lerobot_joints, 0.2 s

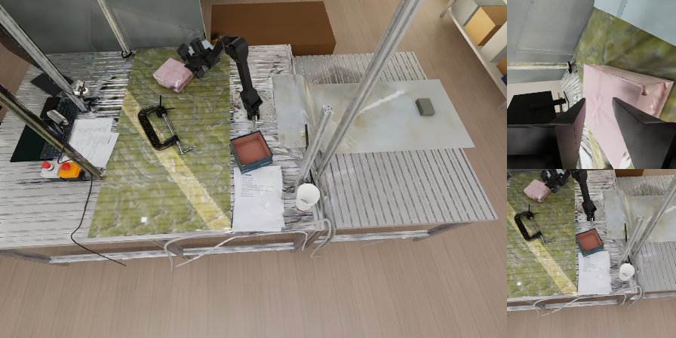R joints -131 104 50 27 -11 80, 388 -293 112, 78 -43 -46, -44 15 -88, 31. Camera 2 865 1084, 0 -45 -89, -100 0 0
{"j1.pos": -130.9, "j2.pos": 104.5, "j3.pos": 49.6, "j4.pos": 26.9, "j5.pos": -10.7, "j6.pos": 79.5, "grip.pos": 37}

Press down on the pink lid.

{"j1.pos": -131.0, "j2.pos": 103.2, "j3.pos": 50.2, "j4.pos": 25.4, "j5.pos": -10.8, "j6.pos": 80.0, "grip.pos": 37}
